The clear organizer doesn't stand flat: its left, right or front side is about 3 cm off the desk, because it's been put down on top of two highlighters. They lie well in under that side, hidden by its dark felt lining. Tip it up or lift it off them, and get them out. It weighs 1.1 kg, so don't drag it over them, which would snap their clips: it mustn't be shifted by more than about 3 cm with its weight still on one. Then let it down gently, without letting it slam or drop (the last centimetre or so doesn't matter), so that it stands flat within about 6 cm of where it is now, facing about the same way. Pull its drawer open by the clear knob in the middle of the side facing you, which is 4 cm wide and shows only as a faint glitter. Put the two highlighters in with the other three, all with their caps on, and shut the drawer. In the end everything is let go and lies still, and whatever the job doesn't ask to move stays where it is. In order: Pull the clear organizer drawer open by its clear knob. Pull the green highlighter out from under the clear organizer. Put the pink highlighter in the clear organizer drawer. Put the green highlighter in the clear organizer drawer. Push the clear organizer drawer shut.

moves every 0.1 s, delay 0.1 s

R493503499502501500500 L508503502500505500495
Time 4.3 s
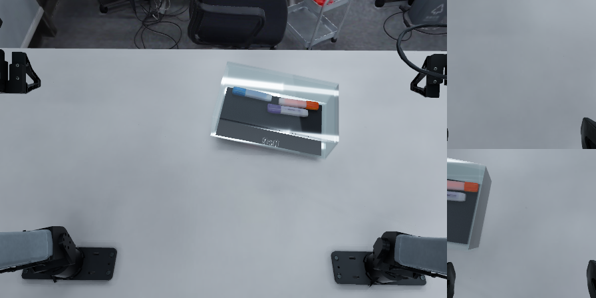C562 R603605342500587550600501499099 L404606341497588548600501503098

R487507498503501500500 L515507504501509499495
R470513495507503500495 L533515509502521498492
R458515492512505500495 L549519512504531497494
R448520487514509501500 L563521512505540496492
R446525486515513501500 L569522511505544495494
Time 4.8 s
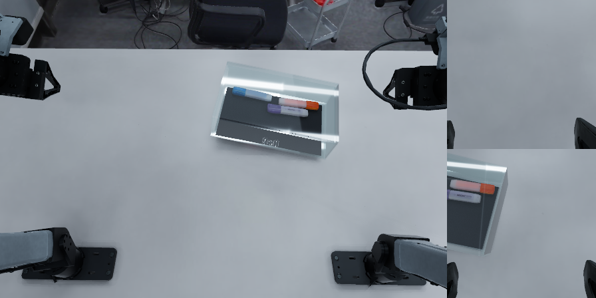C562 R589612342497583556600500505094 L413612346508587548598501482087

R448529488516517502500 L571522511505546495492
R452530490517520502500 L572524511505547495494
R455527493518522502494 L572527512504547495492
R456524495520522503494 L572528511503548494494
R455523498522522503494 L571528510503547494492
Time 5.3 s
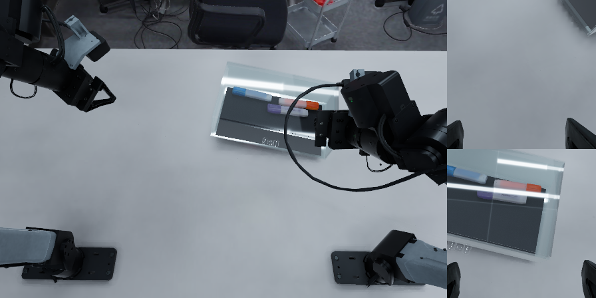C562 R559627335498571570600499504090 L441623353538584538572499431074

R454525498522521503500 L570528509504546494494
R456523500523519503500 L565529505505537494495
R457522501523517505500 L559528503506529493500
R470522507520515505500 L544522498505518494500
R479523512517512505500 L530524492500510496500
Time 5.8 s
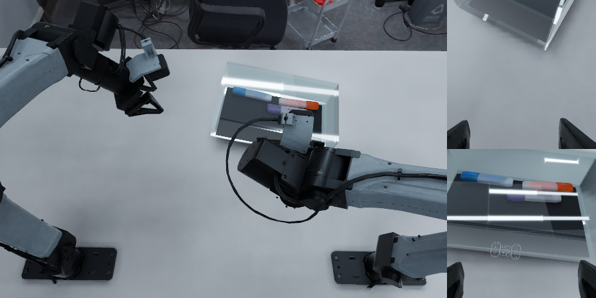C562 R535643333509556583600498490086 L466638357555581519532500405066

R493521517513509504500 L516515493499505497500
R503523517509505501500 L509506495498503497500
R508518514506504499500 L506501497498502497500
R511513512503503495500 L506500497499502497500
R508506508502502495500 L506500498499502497500
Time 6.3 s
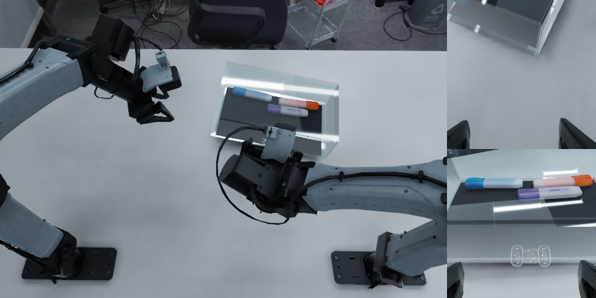C562 R530653338511547587598508484086 L470643356556581516527501404066

R507501505502502496500 L506500497499502497500
R505499503503502497500 L506500497499502497500
R505499503503502498500 L506500497499502497500
R505499503503502498500 L506500497499502497500
R505499503503502498500 L506500497499502497500
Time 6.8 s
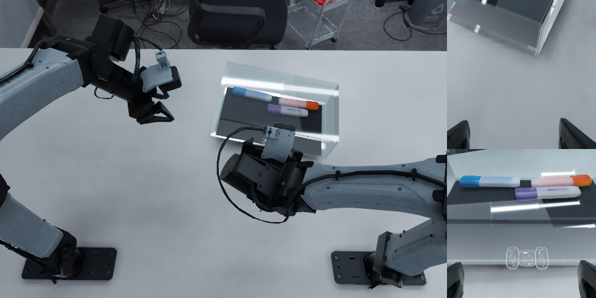C562 R531655339512547587598506484086 L470643356557581516527501404066

R505498503503502498500 L505500497
R505498503503502498500 L503500498
R505498503503502498500
R504498503502502498500
R504497503502502498500
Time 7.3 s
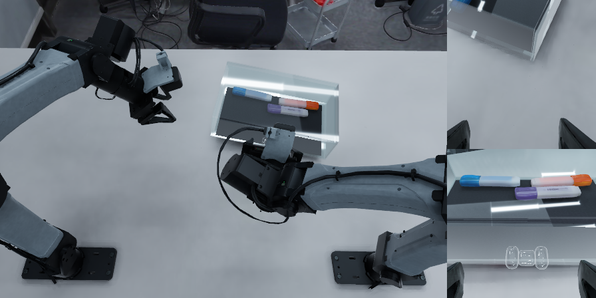C562 R531655339511547588599506484086 L471643355559579515525499403066

R504497503503502498500
R504497503503502498500
R504497503503502498500
R504497503503502498500
R504497503503502498500
R504498503502502499500
R503499502
R502499502
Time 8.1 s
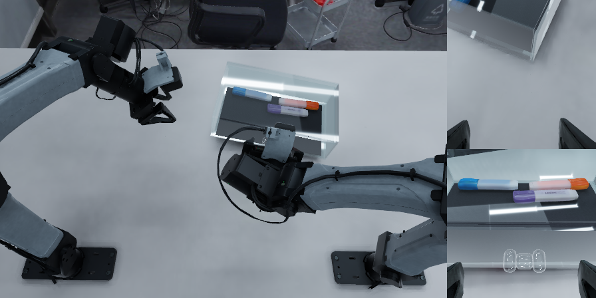C562 R532654339513545588598505483086 L471643355559580515525499403066

hold
hold
R501504502500500500494
R501507504500500500494
R503516507500500499493
R503522509
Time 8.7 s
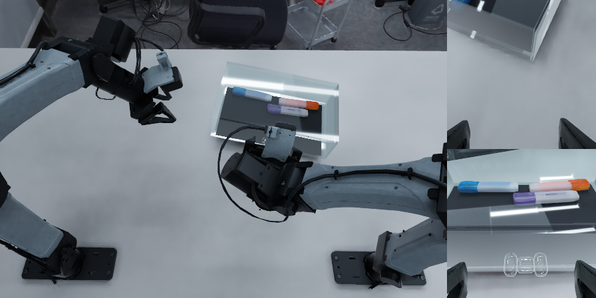C562 R532655341513544589598507482079 L471643355559579515525499403066

R504525509498500497500
R504525508498499497500
R502519506498499498500
R502515503497498497500
R500509501497498499460
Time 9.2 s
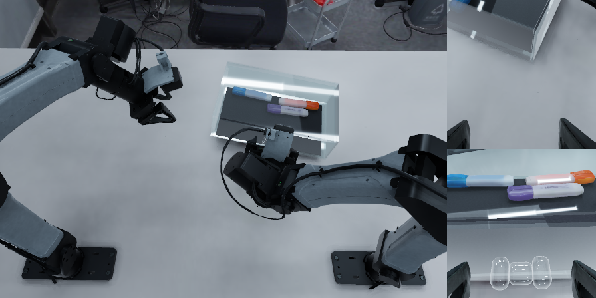C562 R533663345515543589598506481076 L471643355559580515525499403066

R499506500497498500460
R498505499497498500460
R498505499497498500460
R498505499497498500460
R498505499497498500460
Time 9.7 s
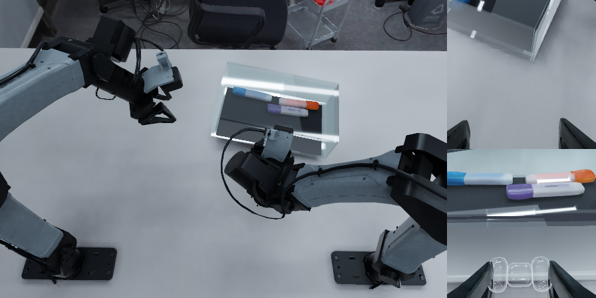C562 R533664345515543589598505481042 L471643355559580515525499403066

R499488502501500506490
R500471504504502511490
R497453510506504516490
R493436515509506520490
R491439516511507520490
R490443516513507520490
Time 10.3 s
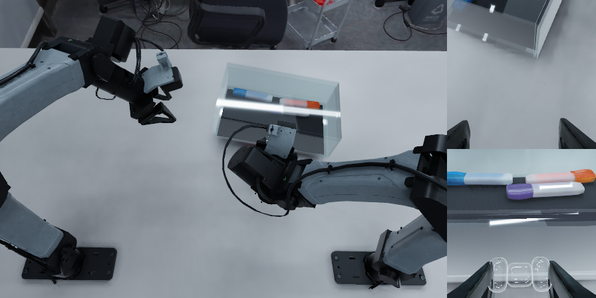C562 R534662345514547587598504482042 L471643355559580515525499403066

R490445514515508520490
R490446514515508520490
R490446514515508520490
R491446514515508520490
R490446514515508520490
R490446514515508520490
R492440516513507520504
R493435518510507520500
R495423522506506521500
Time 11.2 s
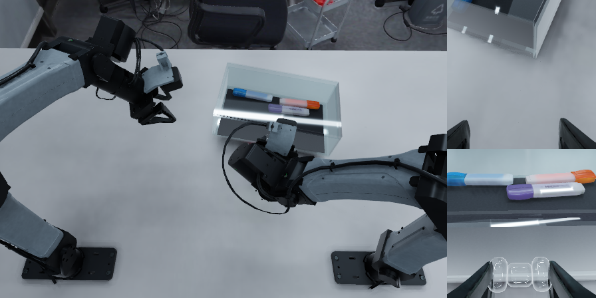C562 R535660346513549586598504483042 L471643355559580515525499403066

R498415526503505522500
R498416534500505520500
R496419541499506518500
R495421547498505515500
R494424550498504513500
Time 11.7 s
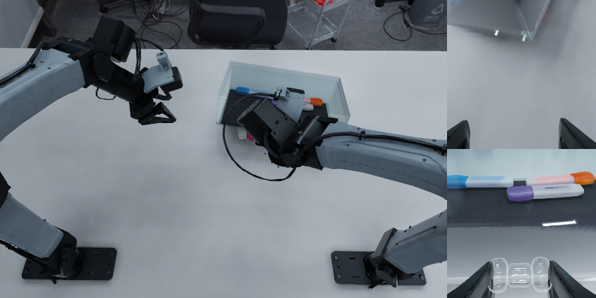C562 R537649352513567573598501482041 L471643355559580515525499403066

R495431552497502510500
R496435553496501507500
R498440553496500505500
R500444553496498503500
R503449549498497503500
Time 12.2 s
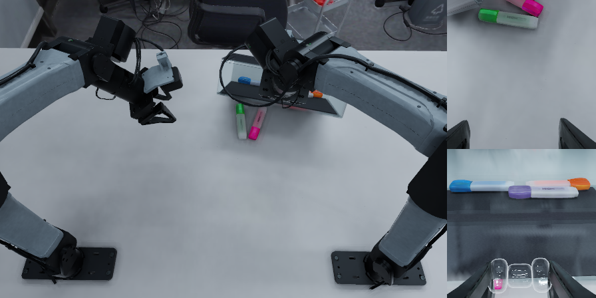C562 R538637369512584553597500478041 L471643355559580515525499403066

R505453546499497503500
R505458536502497502500
R504462530505497502500
R503466520508498501500
R503468514510499500500
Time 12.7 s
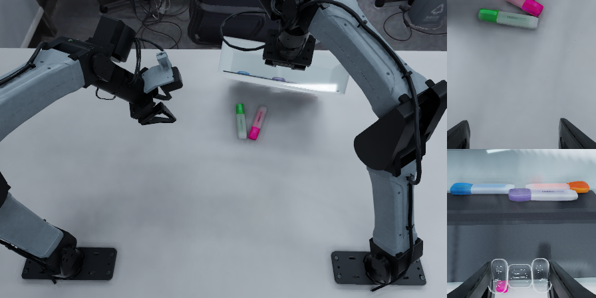C562 R539631381508592539598500479042 L471643355559580515525499403066

R502469510511499500500
R503470508511500500500
R503470508511500500500
R503470508511500500500
R503470508510500500500
R503470508511500500500
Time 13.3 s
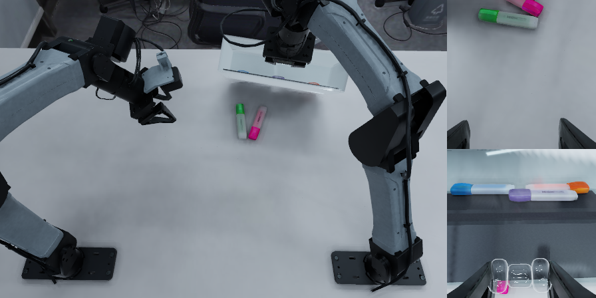C562 R539631382508592539598500480042 L471643355559580515525499403066

R503470508511500500500
R503470507511500500500
R503470507511500500500
R502477505508500500500 L506503501500495500494
R502484504506500500500 L512506502500489500494
R502483504506500500500 L526513500498477501491
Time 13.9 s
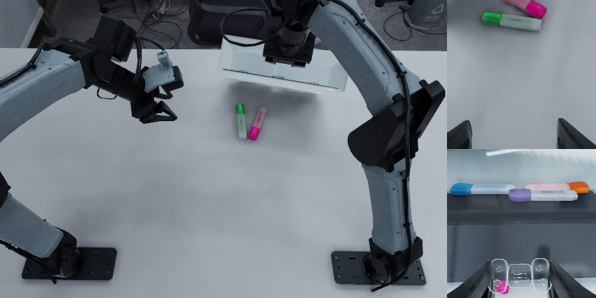C562 R539631382508592539598500480042 L473643357559579517527501404062

R502483504506500500500 L534516499496466501494
R502483504506500500500 L538516499495456500492
R502483504506500500500 L536516503495449500494
R502483504506500500500 L534519507495445500491
R502483504506500500500 L532525511496443500493
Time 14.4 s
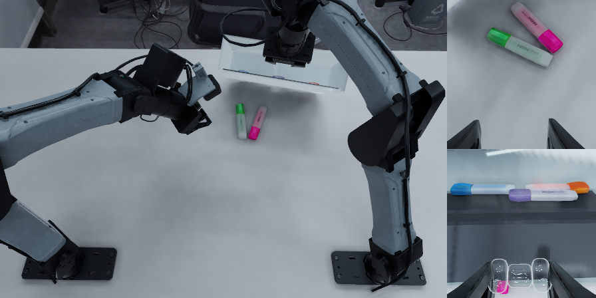C562 R539631382508592539598500480042 L492651355550579536558501419048

R502484504506500500500 L533521517499442500492
R502484504506500500500 L538507523504441498494
R502484504506500500500 L534503526507447496500
R502484504506500500500 L529505527509452495500
R502484503506500500500 L515511528508465495500
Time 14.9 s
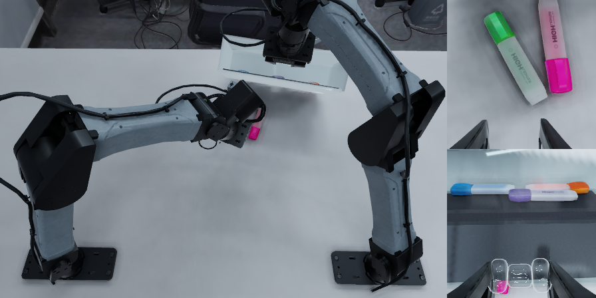C562 R539631382508592539598500480042 L510665356516584552593504464038

R502485503505500500500 L508514529508476495500
R502485501504501500500 L503509524506486496500
R502486501504501500500 L504503520506491497500
R502488501504501500500 L502495517505494497500
R502491501503502500500 L501491515505495497500
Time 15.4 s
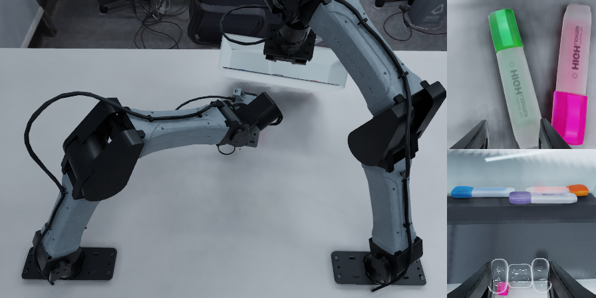C562 R539630383508591540598500481041 L514674361506582557599503485038

R502491501503502500500 L501489513504496498500
R502491501503502500500 L500489512504496498500
R502491501503502501500 L501489511504496498500
R502491501503502501500 L500490511504496499500
R502491501503502500500 L500490511504496499500
R502491501503502500500 L500490511504496499500
R502491501503502500500 L500491510504496499500
R502491501503502501500 L500491510504496499500
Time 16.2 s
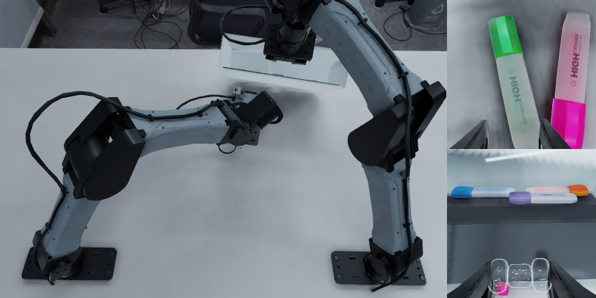C562 R539630383508591541598500481042 L514674362506581558599502486038

R502491501503502501500 L499493508503497499500
R502492501503502500500 L499494507502497499500
R502492501503502500500 L499494507502497499500
R502492501503502501500 L499494507502497499500
R502492501503501501500 L499494507502498499500
R502492501503501500500 L499495506
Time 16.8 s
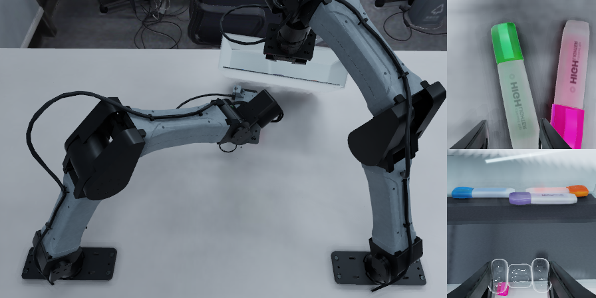C562 R539629383508591541598500481041 L514673363506581559599502488038

R502492500503502500500 L499495506
R502492500503502501500 L499495506
R502492500503502501500 L499495506
R502492500 L499495506
R501493499 L500495505
R502493499 L501495504
R502493499 L501496502
R502493499 L501497502
R502493498 L501497501
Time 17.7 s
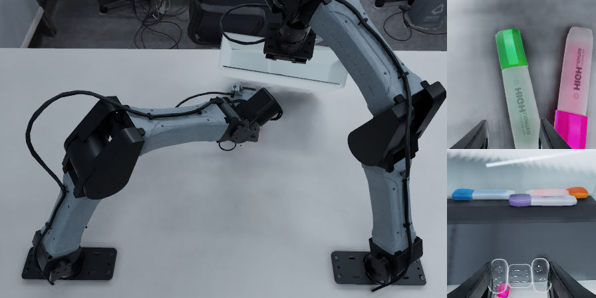C562 R539629384508591542598500481041 L514672364505580560599502489038

R502493498 L501497501
R501495499501501500500 L502499505
R500498500 L503502509
R500498500 L504508517
R501498500 L504516521
R501498500 L504522520
R501498500 L504524517
R501498500 L504518510499503501500
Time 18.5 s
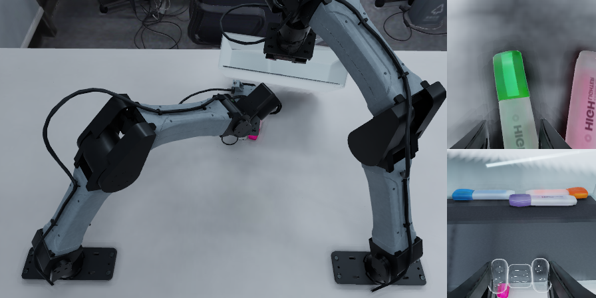C562 R539629384508590542598500481042 L514677372505579561600501492038

R501498500 L505512506499503501500
R500498500 L502512501498503501462
R501498500 L501512498497503501462
R501497500 L500512496497503502476
R501498500 L500512495497503502476
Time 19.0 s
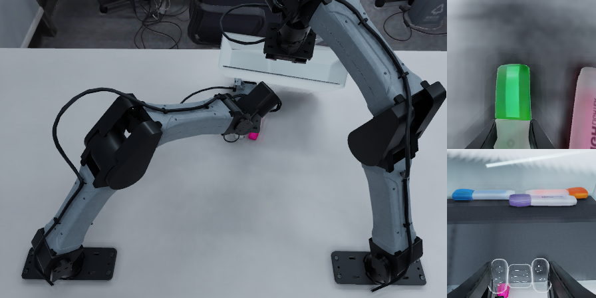C562 R539629384508590542598500481042 L516678375506578563600500491024

R501498500 L500512496497502502476
R501498500 L499507493496502502490
R500498500 L498502490496502501490
R501498500 L496489484497502501490
R501498500 L494476477497502501490
R501498500 L485465472497504501490
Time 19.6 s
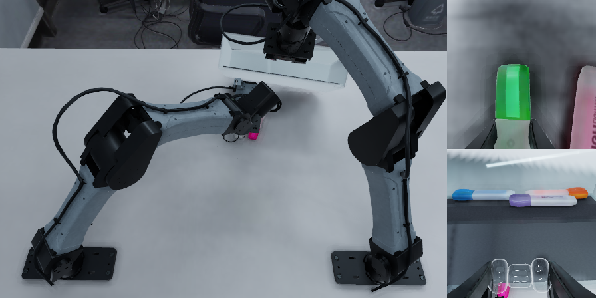C562 R539629384508590542598500481042 L515678374504579562600502491024

R501498500 L480455471499505498490
R501498500 L466458475500508497490
R501498500 L453468480500512497490
R500498499 L439484486499515499490
R501498499 L427496490498517502490
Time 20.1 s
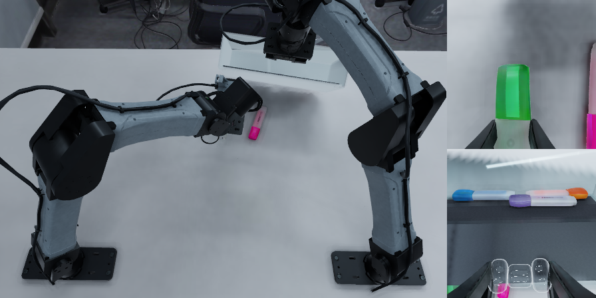C562 R539629384508590542598500481041 L501667367509578562599500485024

R501498499 L432506490497519503490
R501498499 L442511487497520502490
R500498499 L463521486497519501490
R500498499 L477531484497517501490
R501498499 L492535484497513500490
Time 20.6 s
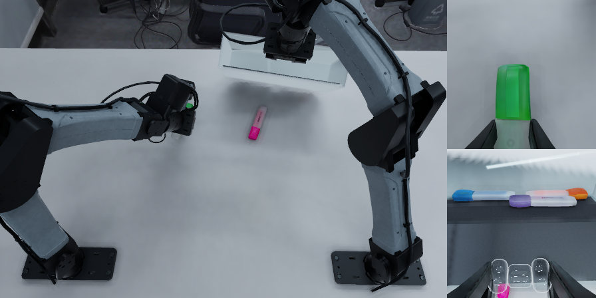C562 R539629384508590542598500481042 L474671368516578560596501473024

R501498499 L498537485497510500490
R500498499 L501532486496507501490
R500498499 L498529485494505502490
R500498499 L498518487496504501525
R501498499 L497516486495504501525
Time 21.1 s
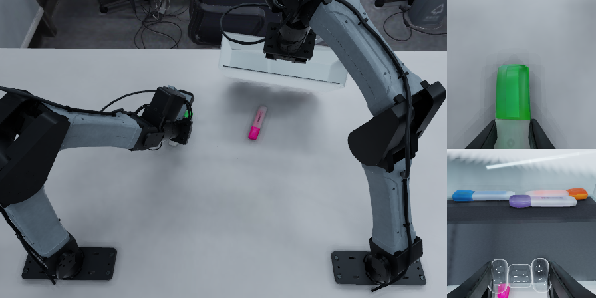C562 R539629384508590542598500481042 L474678367520577561594501467026

R501498499 L497516485494503502519
R501498499 L497516484494504502500
L497516485494504502500
R501498499 L497516485494504502500
R500498499 L498508485494504502506
R501498499 L498500486494504502506
L500479489495504502508
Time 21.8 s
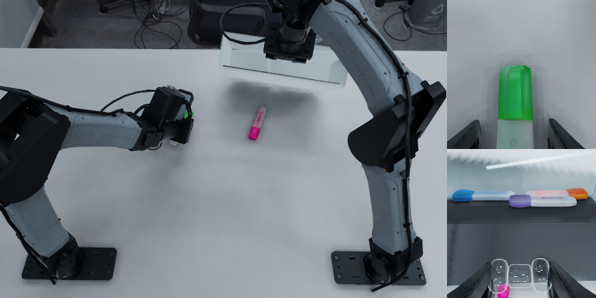C562 R539629384508590542598500481042 L473678368520577561594501467051

L504457492496504500506
R500498499 L520446497500503498506
L537436504505503494500
R501498499 L557451498505502494500
R501498499 L567469489503500496500
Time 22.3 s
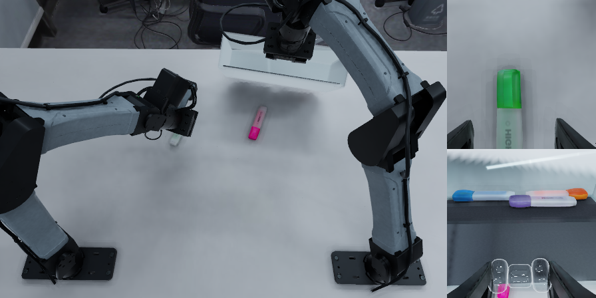C562 R539629384508590542598500481042 L477666366518582555593503465060

R500498499 L574486486502498497505
L573501485500496499505
R501498499 L569505486499494499505
L569502487500494498500
R500498499 L559503493501494497500
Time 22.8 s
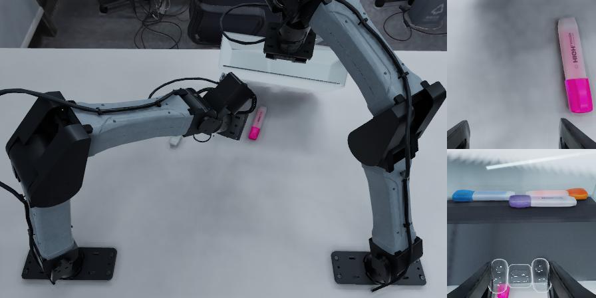C562 R539629384508590542598500481042 L508663361520581555593503463067

R500498499 L550508498501494498500
R500498499 L529518505501495499500
R501498499 L516524510501497499500
R501498499 L507521508
L505514507
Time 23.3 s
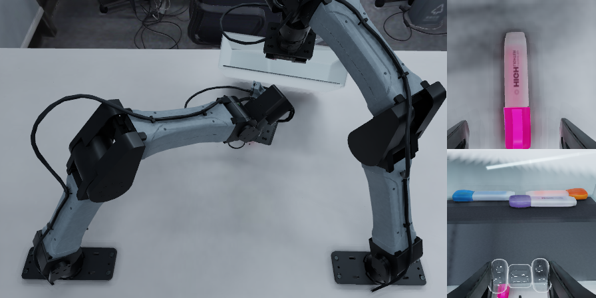C562 R539629384508590542598500481042 L525669361519580557594502467067

L503504505
R500498499 L502499504
L503498502
L502498501
L502498501
R501499499 L502499501
R501498499 L502498501
R501499499 L502498501
L502499501
R501499499 L502499501
R501499499 L502499501
L502499501
R501499499 L502499501
R502499499
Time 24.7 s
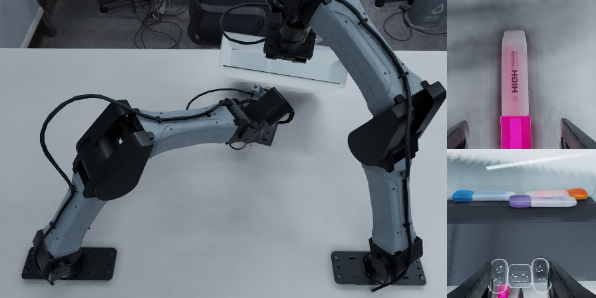C562 R539629384508590542598500481042 L525672363519580557595501467067

R501499499
R501499499
hold
R501499499
R501499499
hold
L501504502
L501509504
L501518507
L501524510
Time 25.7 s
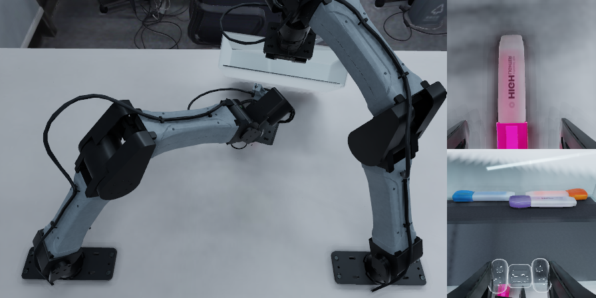C562 R539629384508590543598500481042 L526673364520579558595500468067

L501522509
L500517507
L501508503499502501460
L500508499498502502460
L499508497498502502460
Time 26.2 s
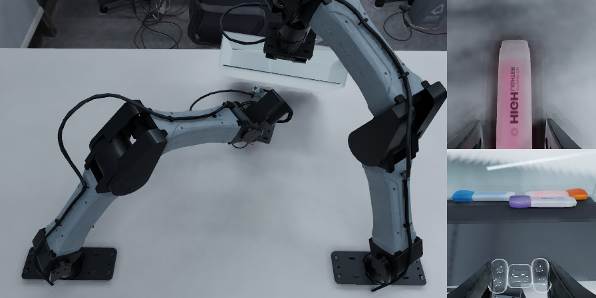C562 R539629384508590543598500481042 L527678368519578559595500469038

L499508495498502502471
L498508495497502502476
L498508495497502502476
L498508495498502502476
L498501491498502502490
L497494487497502502490
L495477478497502502490
L494460470
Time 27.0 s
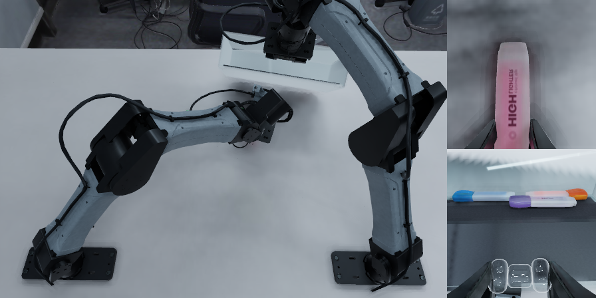C562 R539629384508590543598500481042 L526678368518579559595501469024

L485447471
L479439476501501496490
L457443487502500497490
L441453495
L428463503
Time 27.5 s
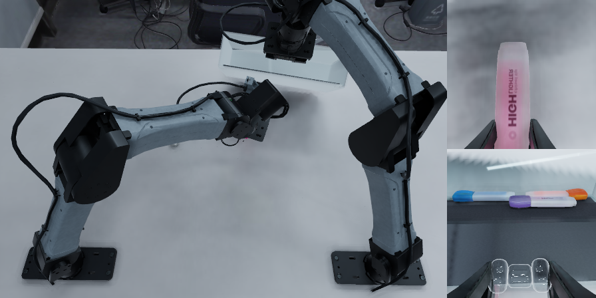C562 R539629384508590543598500481042 L518662361518580558595502469024

L425466507
L431471504499504499490
L438475500499506499490
L451493496499507500490
L462509494498507500490
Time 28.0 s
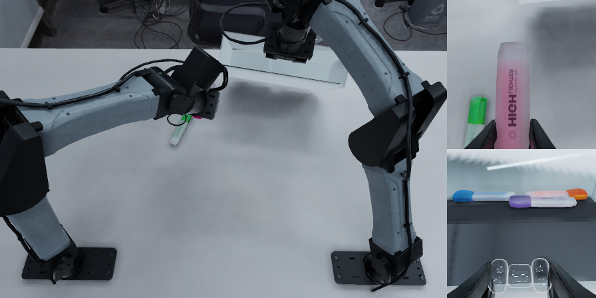C562 R539629384508590543598500481042 L488650368515579560596501473024

L475518490497507501490
L482518489497506501490
L492507488498505499490
L496500489499505499490
L498496489500504498490
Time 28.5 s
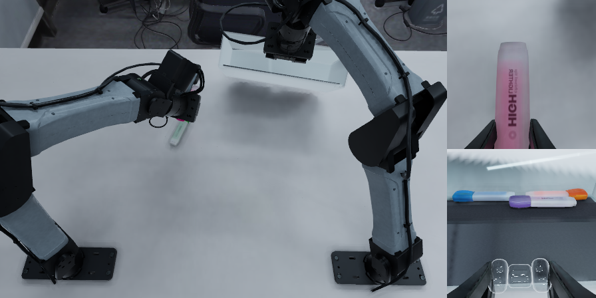C562 R539629384508590543598500481042 L479656368516580558596502470024

L497495490500503498490
L497496489
L497496490
L497496490
L497496490
L497496490
L497496490
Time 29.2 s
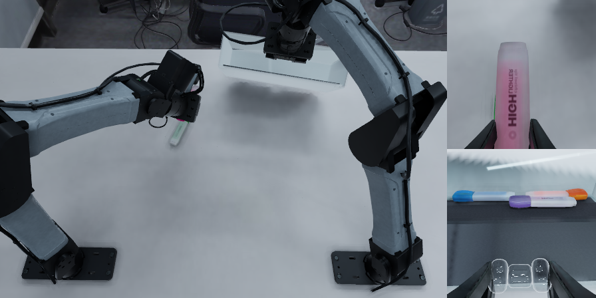C562 R539629384508590543598500481042 L479656368517580558595502469024

L498496492
L499499495
L499502497
L499503497
L499502498
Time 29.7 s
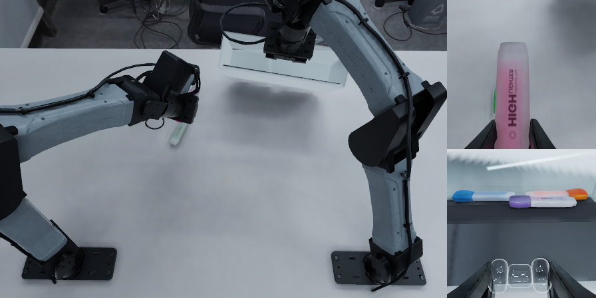C562 R539629384508590543598500481042 L479654366519579558595500468024

L499502498
L499502498
L499502498
L499502498
L499502498
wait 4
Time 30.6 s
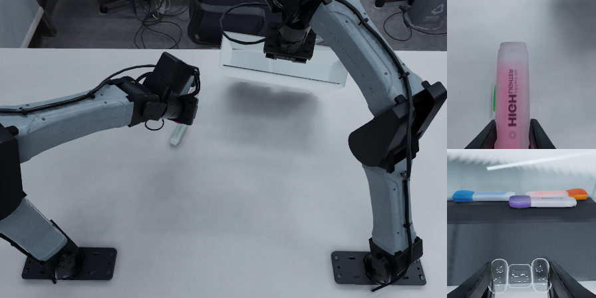C562 R539629384508590543598500481042 L478655366519580557595500468024

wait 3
R492510488496496501500
R485521475493493502500
R485527467497494501500
R483532461500495500500
R481539455503495499500
R481546451504496498500
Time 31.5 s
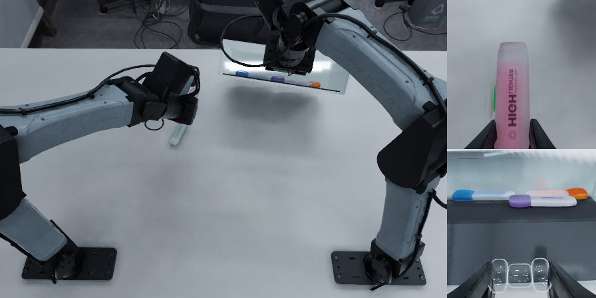C562 R538631377509585551598500482041 L478655366519580557595500468024

R481554450505496497500
R482560450506496497500
R483566452506496496500
R485570454506496495500
R488575460504496494500
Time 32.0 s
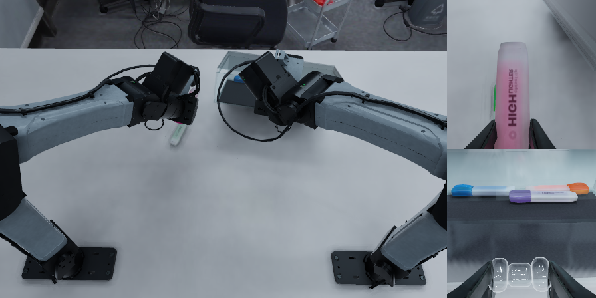C562 R535643362513569572598500482041 L478655366519580557595500468024

R490579464503496492500
R493576470501496492500 L500497499500504500490
R494575473499496491500 L499495498500507500490
R496570477497496492500 L498490495500517500490
R497565480496495492500 L498486492500524501490
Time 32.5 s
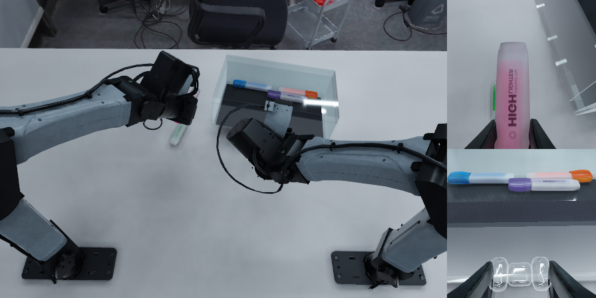C562 R533659353515553584598500482041 L478654365522580556593500464024

R499563481494494491500 L498481487500534501490
R500565480491493490500 L500479483499542501490
R502561482490494490500 L502476482500547500490
R504557483490495490500 L507471484502551498490
R499541479490494492500 L514462486504551495490
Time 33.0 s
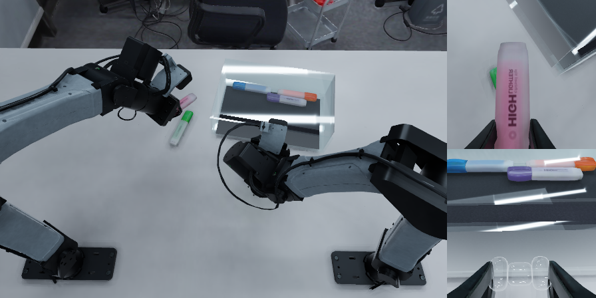C562 R533668350516546587598500482041 L472649359539584538572499430024

R495531474490494495500 L518460487506551493490
R490528460488495496500 L530469486506546493490
R486526450487496497500 L540481484504540494490
R486528440486497497500 L555493480502532496490
R488530435485498496500 L568498475501525496490
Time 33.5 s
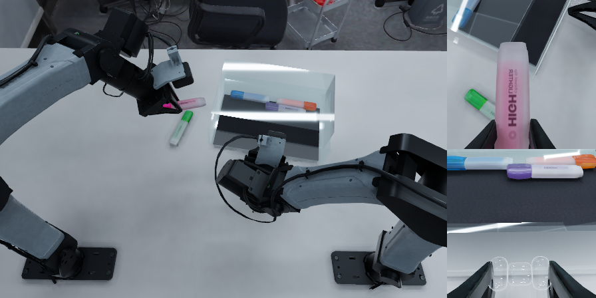C562 R530668339516549586598500482042 L478638353556582514525499403024

R491532431485499494500 L576502472500519497490
R494535430484500493500 L577504474499515497490
R496537437487501492500 L576505476498511498490
R498536443488502491500 L575507477498509500490
R501533456490502491500 L574508477498508500490
